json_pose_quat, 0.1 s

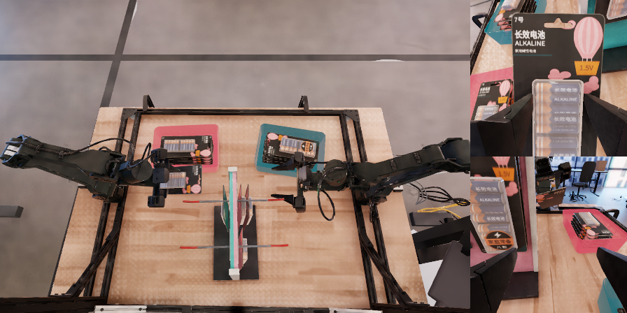R -9 -115 193, 6 96 -26, 100 -5 4, 79. L 6 195 169, 18 -70 -69, -97 0 -25, 50. Camera -312 -7 1026, 42 2 -91, 1 -100 -1
{"right": {"position": [-0.009, -0.115, 0.193], "rotation": [0.407, -0.567, -0.554, -0.454], "gripper": 0.079}, "left": {"position": [0.006, 0.195, 0.169], "rotation": [0.183, 0.616, -0.681, 0.350], "gripper": 0.050}}

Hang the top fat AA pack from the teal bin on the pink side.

{"right": {"position": [0.002, -0.119, 0.189], "rotation": [0.384, -0.585, -0.563, -0.440], "gripper": 0.080}, "left": {"position": [-0.008, 0.195, 0.173], "rotation": [0.200, 0.603, -0.678, 0.369], "gripper": 0.009}}
